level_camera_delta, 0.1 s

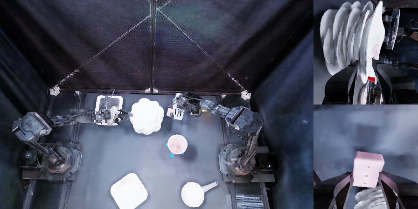R 129 1186 513, -22 97 5, -14 2 -99, 37. L -105 1118 458, 90 39 22, 37 -92 10, 20. Camera 1243, 3 90 43, 100 -3 0

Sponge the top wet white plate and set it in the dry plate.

R516477494502488499463 L502500498501501499492
